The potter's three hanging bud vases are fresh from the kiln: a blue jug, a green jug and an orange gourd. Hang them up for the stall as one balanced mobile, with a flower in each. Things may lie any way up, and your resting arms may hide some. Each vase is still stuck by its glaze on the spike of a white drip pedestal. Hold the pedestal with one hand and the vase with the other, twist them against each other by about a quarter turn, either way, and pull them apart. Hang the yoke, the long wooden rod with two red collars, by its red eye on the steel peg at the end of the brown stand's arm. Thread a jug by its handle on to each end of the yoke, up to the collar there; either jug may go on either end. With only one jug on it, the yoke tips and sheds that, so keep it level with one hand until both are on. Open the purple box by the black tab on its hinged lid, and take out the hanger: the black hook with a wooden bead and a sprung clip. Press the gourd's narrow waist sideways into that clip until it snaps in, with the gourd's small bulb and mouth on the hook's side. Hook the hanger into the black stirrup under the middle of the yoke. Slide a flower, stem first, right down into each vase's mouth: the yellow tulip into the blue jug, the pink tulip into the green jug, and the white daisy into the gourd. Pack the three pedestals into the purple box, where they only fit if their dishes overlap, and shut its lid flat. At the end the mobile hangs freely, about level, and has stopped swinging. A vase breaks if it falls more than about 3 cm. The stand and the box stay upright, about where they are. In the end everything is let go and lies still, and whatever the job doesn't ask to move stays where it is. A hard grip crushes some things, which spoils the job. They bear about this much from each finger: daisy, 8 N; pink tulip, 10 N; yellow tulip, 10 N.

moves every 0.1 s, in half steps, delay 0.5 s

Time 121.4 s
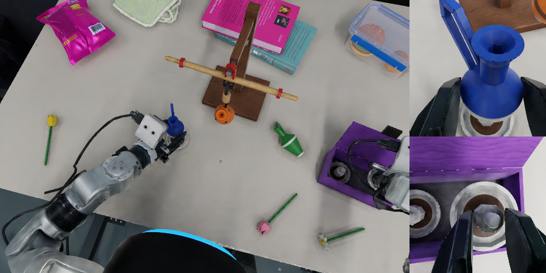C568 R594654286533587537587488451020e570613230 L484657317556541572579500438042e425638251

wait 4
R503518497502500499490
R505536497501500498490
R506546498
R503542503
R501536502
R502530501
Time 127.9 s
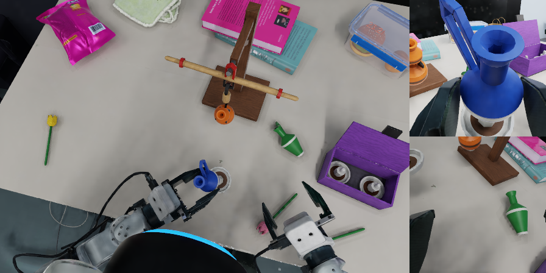C568 R534643275463528588582465546079e556626188 L503639282584495553554502416042e425641230

R455518493505488503500
R459516492503488503500
R464514491501490504500
R469510492501492504500
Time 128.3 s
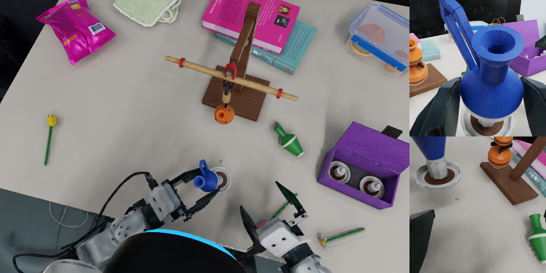C568 R524646275453523585575459552079e555629190 L503639282584495553554502416042e425641230

R471508491501492504500
R471508493501492504500
R471508493501494504500
R473508493501494504500
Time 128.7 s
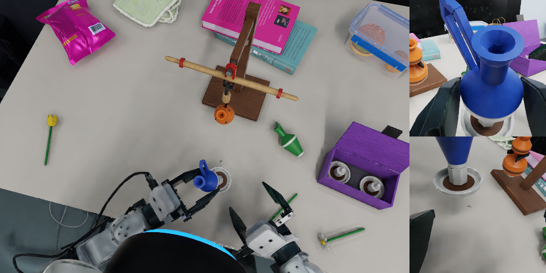C568 R518649275448521583571455555079e554632192 L503639282584495553554501416042e425641230

R479504491499496504500
R483502492500496506500
R486500493498498507500
R488500493498498507500
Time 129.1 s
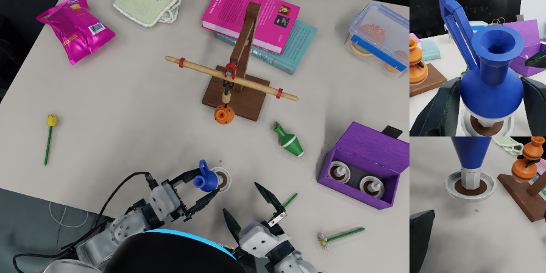C568 R515650275445520581568454557079e553633193 L503639282584495553554501416042e425641230

R488498493498498507500
R488498493498498507500
R490498494
R493498496
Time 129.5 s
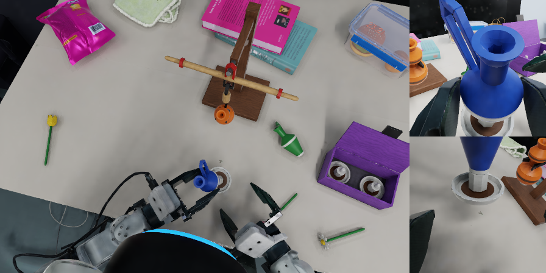C568 R514651275444519581567453557079e553634194 L503639282584495553554501416042e425641230

R497498497
hold
hold
hold
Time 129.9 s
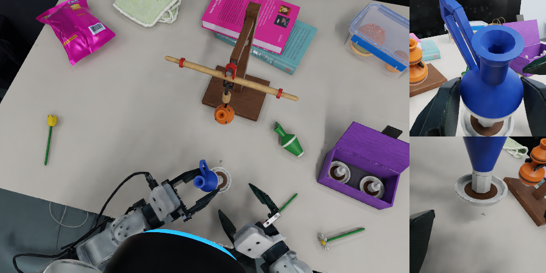C568 R513651274444519580567454558079e553634193 L503639282584495553554501416042e425641230

hold
R485506522
R473512540496500499500
R474518536493498498500
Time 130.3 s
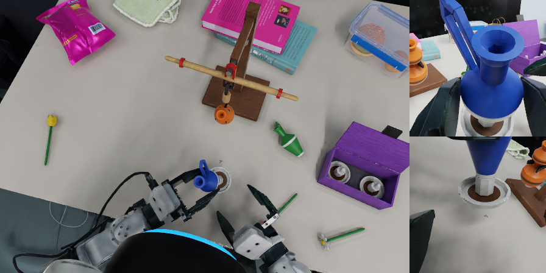C568 R512651274443519580568455558079e552635194 L503639282584495553554501416042e425641230

R480524526491500496500
R482520525495500497500
R480516528
R488514518
R489512513
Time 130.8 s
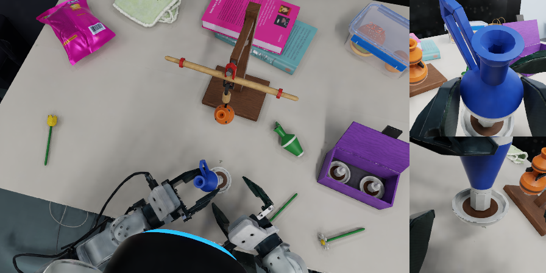C568 R509650278443517580568456558079e551638197 L503639282584495553554501416042e425641230

R491510513
R490508517
R491508515
R490506515
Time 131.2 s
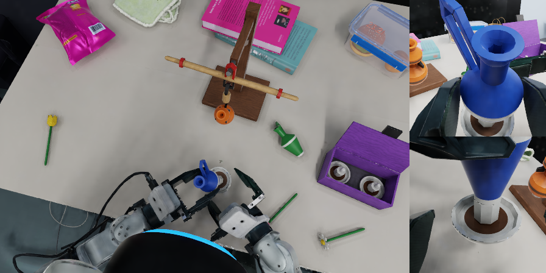C568 R506653283443519580568457559079e549642203 L503639282584495553554501416042e425641230

R493506512
R496504509
R496504507
R498502507501500498460
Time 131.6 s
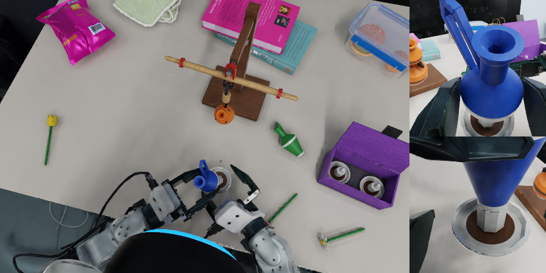C568 R504654285443520579568458560079e548643205 L503639282584495553554501416042e425641230

R500502506501500498460
R499500504501500498474
R497500503499498498484
R496500501499498498484
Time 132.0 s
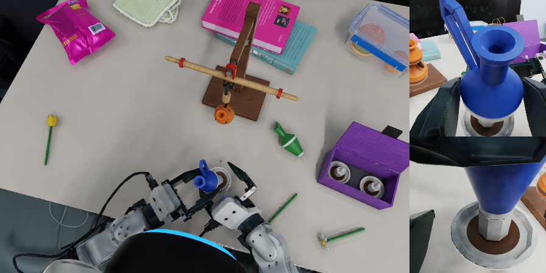C568 R503655286443520579568458560079e547644207 L503639282584495553554501416042e425641230

R496498501499498498484
hold
hold
hold
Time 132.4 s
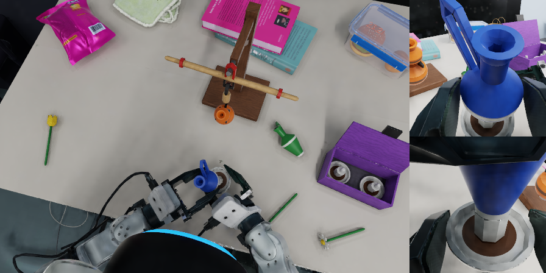C568 R503655287443520580569458559056e547645207 L503639282584495553554501416042e425641230

hold
R498500499495486497490 L501500498507516502490
R497502497490472492490 L503500495512530507490
R497502495485464491490 L502500493515540509490
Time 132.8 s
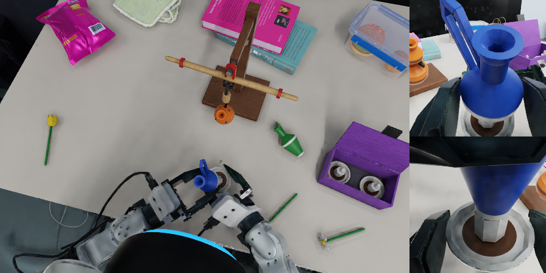C568 R503655287443521580568457560056e548644208 L503640282584495554554501416042e425641231

R496502493484462494490 L502500493513542509490
R496502493484462494490 L500500494513542509490
R498500494484462494490 L500498494515540509490
R498498494484464494490 L498498494515540509490
R501498496484464494490 L497498497515540509490
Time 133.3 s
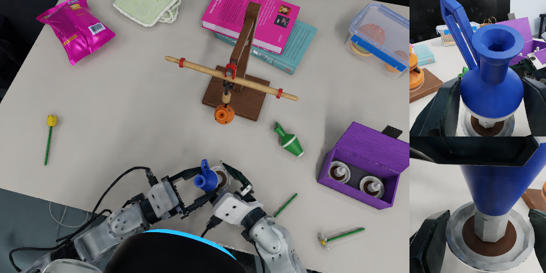C568 R503655287437526573559456567056e550643211 L503639282590495544545508411042e424640234

R503498495484466494490 L496500499515540509490
R503498497484466494490 L496502501513538509490
R505500497483466492490 L494500502513538509490
R506500498484464494490 L492498502513536511490
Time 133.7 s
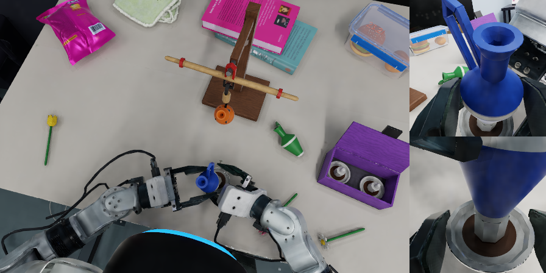C568 R502656286423537552538461584056e555640219 L504640280598499519519519404042e422637243

R509502502489478497490 L493492504510524506490
R510506508494492500490 L491488506505510503490
R512506513501506502490 L492484508498496499490
R513502517505514503490 L493482512495486497490
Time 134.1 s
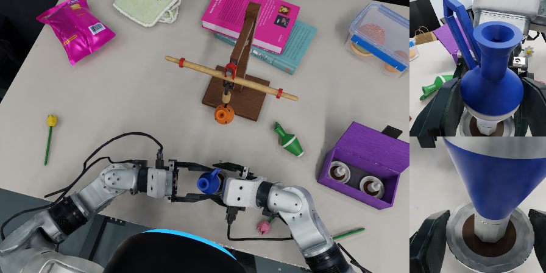C568 R501656284416546528515469594056e558637227 L504640279600504493492529405042e423636251

R511498518510518506490 L494484516495480495490
R511494518510520506490 L494486518495478495490
R511490518509514504490 L494490518497484497490
R508488516507508502490 L496494518500490500490
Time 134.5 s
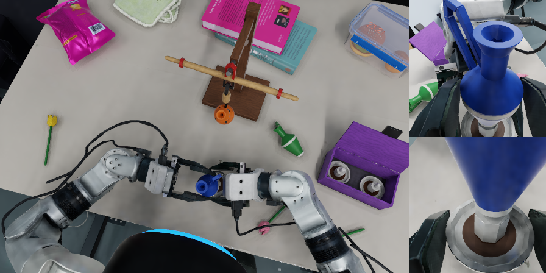C568 R501658283414549512500476597056e558636232 L503639277597509477476533409042e425635256

R510490516504506501490 L496494518500492500490
R510490516504506501490 L496496518500492500490
R510490516504506501490 L496498518501494502490
R509492512504506501490 L496498518501494502490
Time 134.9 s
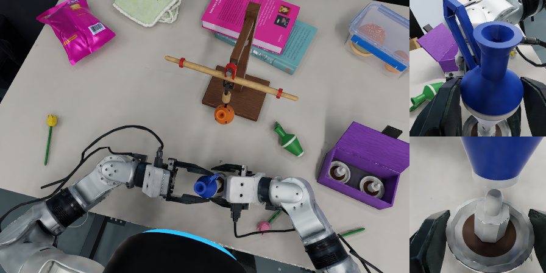C568 R501659283414547519507474596056e557637230 L503637276599505484483530406042e423634253

R506496507 L496500516
R503498503 L497500511
L498500507
hold
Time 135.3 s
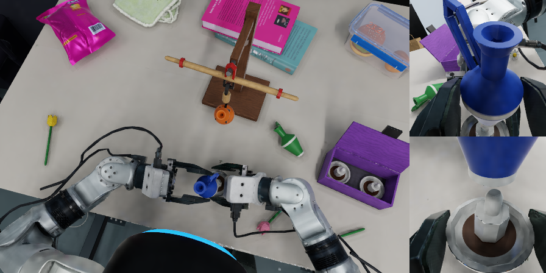C568 R502659284414547521508473596056e557637230 L503637276599505486485530406042e422634253

hold
hold
R522496496498500501490 L481506497
R542492495496502501490 L461514494501498502490
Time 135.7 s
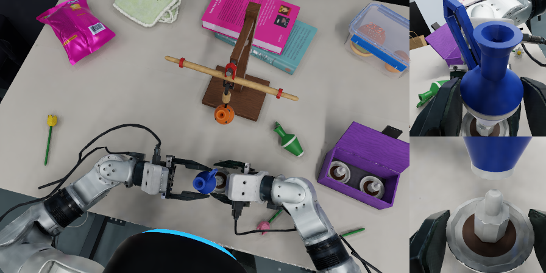C568 R502658285414546523510471595056e558637229 L502637278599505488487530406042e422633253

R548498502491508506490 L456512466
R542506510486514510490 L462502442
R528508511488512509490 L480494447505502497490
R529516515483514513490 L494490470507504496490
R532524519477518516490 L501494489506504498490
R533530522474520519490 L500500494
